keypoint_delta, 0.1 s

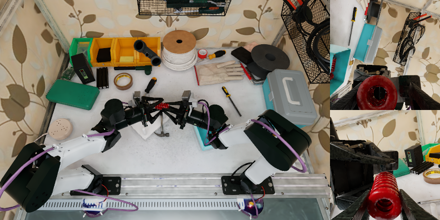R -18 646 369, -93 -10 34, 31 27 91, 29. L -38 637 377, 89 10 45, -3 -96 28, 47. Camera 840, -3 87 49, 100 4 0

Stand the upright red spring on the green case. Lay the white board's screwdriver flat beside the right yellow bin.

R500503498503500511496495491 L497507497501500500499509496
